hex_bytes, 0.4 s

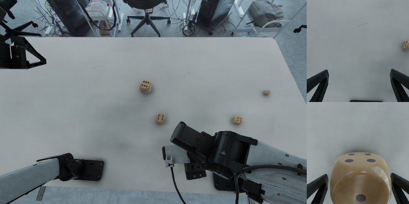R 103 516 7, -18 98 -4, -12 1 99, 98. L -351 245 230, 0 88 48, 100 0 -1, 98. Camera 551, -3 92 40, 100 3 0

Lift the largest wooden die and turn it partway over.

7FA7FE7FF811805800000800800800800800800000
